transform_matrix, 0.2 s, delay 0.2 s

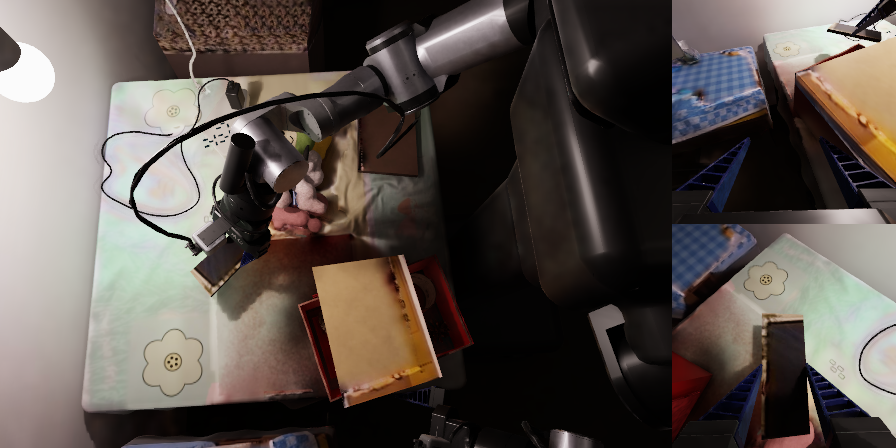R 525 -12 100, 42 40 -82, 69 -73 -1, 62. L 236 321 111, 78 -21 -59, -26 -96 0, 103. Camera 331 194 956, -2 -28 -96, -100 6 0
right matrix: 0.596 0.687 0.416 0.525 0.559 -0.727 0.399 -0.012 0.577 -0.006 -0.817 0.100; gripper: 0.062
left matrix: 0.571 -0.265 0.777 0.236 -0.160 -0.964 -0.211 0.321 0.805 -0.004 -0.593 0.111; gripper: 0.103

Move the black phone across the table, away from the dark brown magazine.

right matrix: 0.598 0.687 0.414 0.536 0.560 -0.727 0.398 -0.010 0.574 -0.006 -0.819 0.056; gripper: 0.047
